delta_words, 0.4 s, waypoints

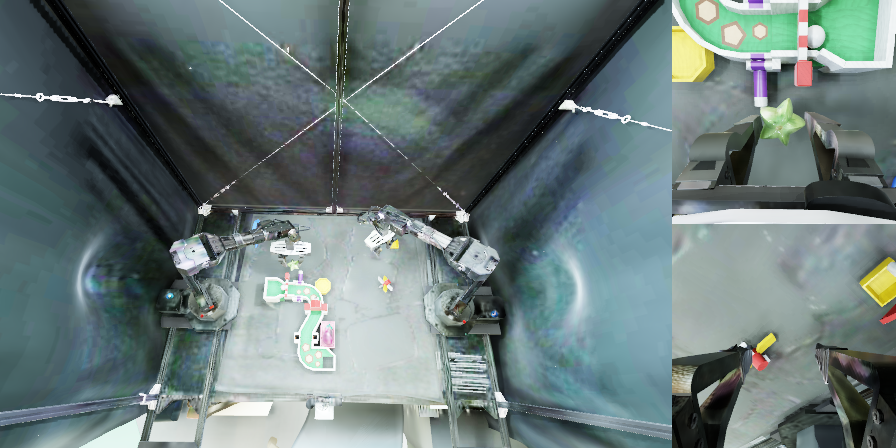R 212 1103 432, 9 97 -23, 78 8 61, 44. L -146 1139 392, -1 97 -25, -100 -1 1, 41. Camera 1226, 2 90 45, 100 -2 0

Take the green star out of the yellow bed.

R left 33 down 3 near 48 tipaway 1 ccw 22 tipleft 3 open 1 L left 66 down 37 away 42 tipright 1 close 41
